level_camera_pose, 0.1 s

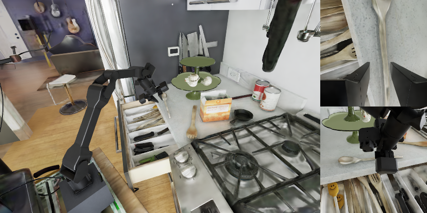R -48 483 816, 42 87 25, 90 -44 3, 26. Camera 544, -5 54 84, 100 9 0
R488621454542587525590456503026

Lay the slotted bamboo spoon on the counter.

R487620454542587524590456501026
